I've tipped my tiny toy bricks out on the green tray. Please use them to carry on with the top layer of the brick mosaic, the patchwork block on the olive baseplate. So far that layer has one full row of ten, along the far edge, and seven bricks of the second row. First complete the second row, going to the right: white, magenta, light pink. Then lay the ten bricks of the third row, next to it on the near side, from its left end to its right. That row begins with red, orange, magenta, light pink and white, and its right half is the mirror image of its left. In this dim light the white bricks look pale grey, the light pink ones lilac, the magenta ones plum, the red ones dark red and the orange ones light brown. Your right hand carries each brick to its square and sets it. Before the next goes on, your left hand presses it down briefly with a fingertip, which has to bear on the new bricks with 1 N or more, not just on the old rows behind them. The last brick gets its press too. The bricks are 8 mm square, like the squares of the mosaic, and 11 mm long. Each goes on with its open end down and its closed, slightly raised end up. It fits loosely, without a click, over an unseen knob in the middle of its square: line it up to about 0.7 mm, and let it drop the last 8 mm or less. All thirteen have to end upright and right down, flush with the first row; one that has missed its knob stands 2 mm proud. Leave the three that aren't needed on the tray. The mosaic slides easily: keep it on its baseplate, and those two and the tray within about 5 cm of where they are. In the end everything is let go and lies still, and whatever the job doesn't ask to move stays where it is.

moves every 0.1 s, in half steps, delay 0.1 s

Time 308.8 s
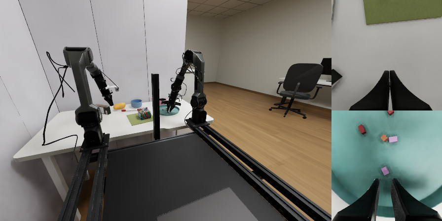C523 R510605490476594526596519521016 L405579458524597509540498408000

R503488503545466510500
R503488503546470508500
R503490503545470503500
R504492501545468499500
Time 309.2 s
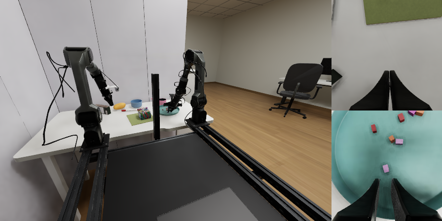C523 R511605488465585540589517542016 L405579458524597509540498408000

R506498500544468496500
R507498498542468494500
R503496499529478495500
R497492501518486498500
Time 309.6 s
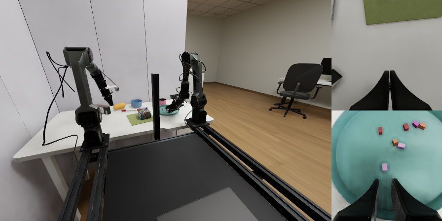C523 R512605488459576551581505558016 L405579458524597509540498408000

R497494503509494499500
R498496499505496498500
hold
hold
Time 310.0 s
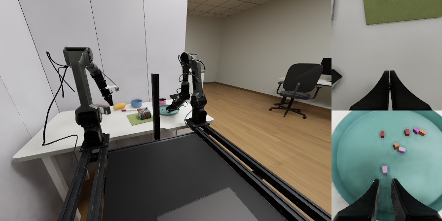C523 R512605488458573553580502561016 L405579458524597509540498408000

hold
hold
hold
hold
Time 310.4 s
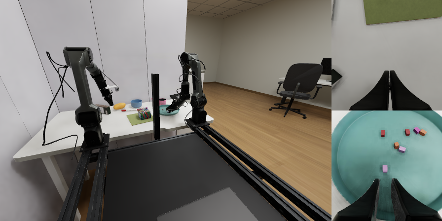C523 R512605488458573553579501561016 L405579458524597509540498408000

R492502512502498501500
R484506520499494502500
R481506525499494502500
R481506523499494502500
R489512513
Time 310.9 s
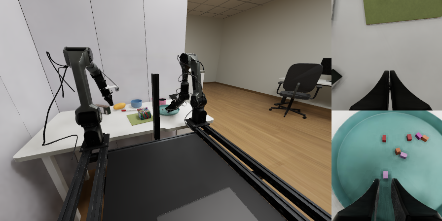C523 R510605490456572553577501563016 L405579458524597509540498408000

R495516507
R498516506
R497512508
R495508507
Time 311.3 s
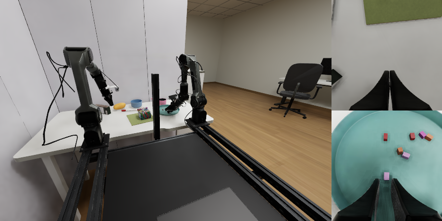C523 R510607490456574552577501564016 L405579458524597509540498408000

R495508509
R495506509
R495506509
R495504509
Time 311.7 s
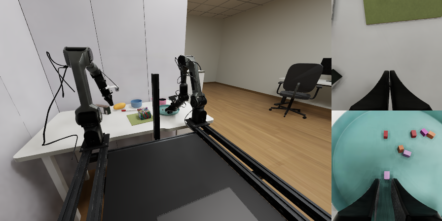C523 R510609490456574551577501564016 L405579458524597509540498408000

R495506507
R495504507
R497502508
R498502506
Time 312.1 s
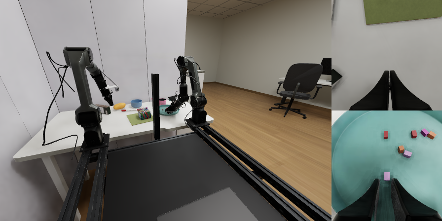C523 R509609491455573552577501564016 L405579458524597509540498408000

R498502506
R498502506
R498502506
R499502504
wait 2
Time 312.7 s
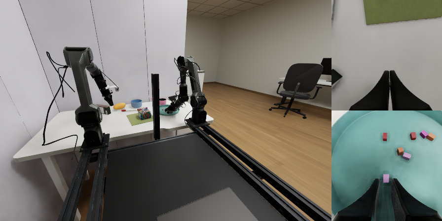C523 R509609491455573552577501564016 L405579458524597509540498408000

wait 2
R501504498
R501504498
R501504498
R501504498
R501504498
R501504498
R501504498
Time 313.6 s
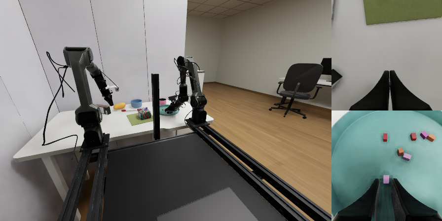C523 R509609492455572552577501564016 L405579458524597509540498408000

R501504498
hold
R501504498
R501504498501500498490
R501504498499500497490
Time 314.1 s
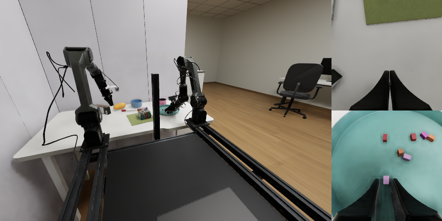C523 R509609492455572553577501564016 L405579458524597509540498408000

R503504497
R505504498
R505504498
R505504498
R503504497499500497507
R503504497
R503478497
R505452498
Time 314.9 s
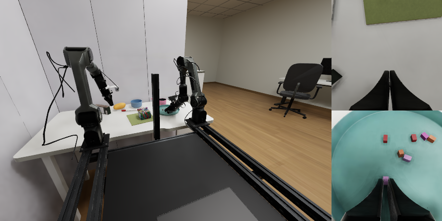C523 R509609492455572552577501564006 L405579458524597509540498408000

R487416493492498510500
R467388491488496523500
R436392477486484514500
R418404467489474500500
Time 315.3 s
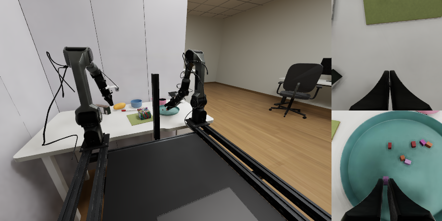C523 R508600490453575547576507564006 L405579458524597509540498408000

R414428461498468487500
R417444464504470482500
R433460472507476486500
R431468473512480485500
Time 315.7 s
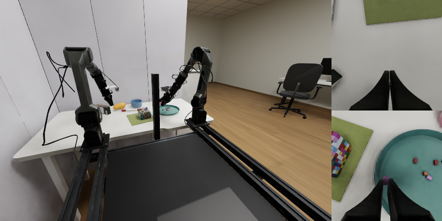C523 R496589484452580535566506575006 L405579458524597509540498408000

R423472471517482483500
R434478477516488484500
R431482480524488485500
R426488476529486483500
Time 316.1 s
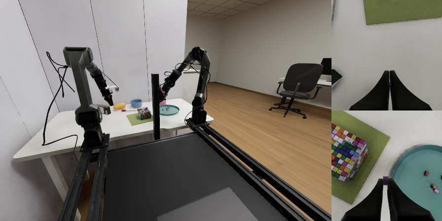C523 R485586479458584535557494582006 L405579458524597509540498408000

R440488479523490489500
R445490483526494492500
R446492485528494493500
R450494486527496495500
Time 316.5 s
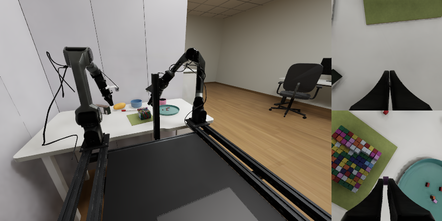C523 R475587475465582546550475583006 L405579458524597509540498408000

R453494488529496497500
R461494490525498500500
R464494494525498502500
R468492495520498503500
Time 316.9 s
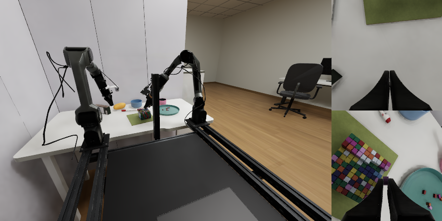C523 R469588474468576557547460579006 L405579458524597509540498408000

R474490495513498505500
R482490496523464476500
R486488497536432447500
R489490496547408421500
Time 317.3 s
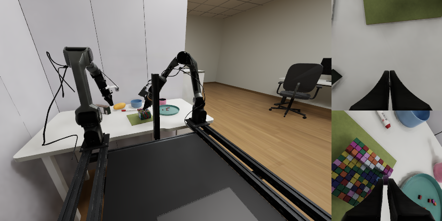C523 R467589473469572562543452577006 L405579458524597509540498408000

R491492495550400412500
R491492495551398410500
R489492496548398411500
R489490496548398411500
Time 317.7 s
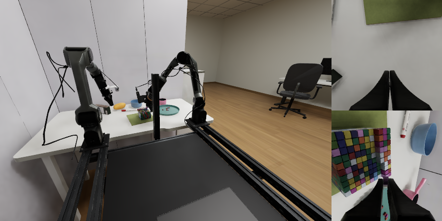C523 R467589473469571564473429565006 L405579458524597509540498408000

R489490496548398411500
R491492495548400411500
R493492495548400413500
R493492495548400413500
